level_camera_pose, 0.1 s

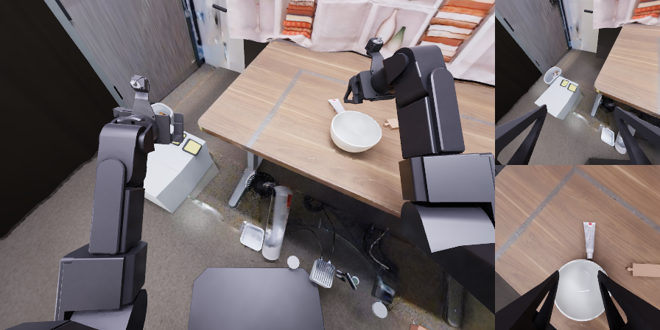R 302 382 454, -11 88 47, 98 2 19, 60. L -231 374 370, -5 54 84, 99 13 -2, 99. Base. Camera 518, -1 85 52, 100 1 0
R575596363489588547598502519060 L442594342495554584599513498099 B500500500

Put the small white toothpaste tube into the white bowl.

R576599370490591541598501520062
